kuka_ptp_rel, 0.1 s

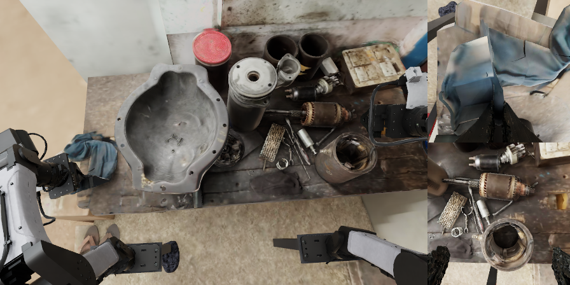R joints -13 78 99 -84 -7 -12, 279 -350 317, 46 3 -89, 1 -100 -3, 94. L joints 33 81 63 -68 11 -74, 222 416 130, 14 -13 -98, 95 28 10, 9. Camera 47 54 872, 33 -2 -94, -5 -100 1

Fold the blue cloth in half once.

L: PTP_REL {A1 -1.00, A2 2.59, A3 2.90, A4 -0.10, A5 -0.43, A6 -2.02}
L: GRIP(0.0)
